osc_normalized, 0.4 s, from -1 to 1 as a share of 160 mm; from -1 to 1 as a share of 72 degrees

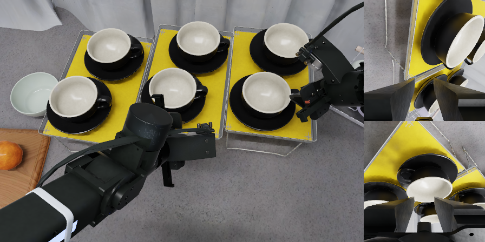R 440 -239 255, 43 38 -82, -58 81 7, 33. L 387 0 213, 60 -40 -69, 77 5 64, 27. Camera 149 -9 752, 43 1 -90, -2 -100 -2

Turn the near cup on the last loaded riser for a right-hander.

[-0.389, -0.037, 0.044, 0.020, -0.079, -0.124, 0.10, -0.196, 0.505, 0.085, -0.178, 0.073, 0.247, 0.10]
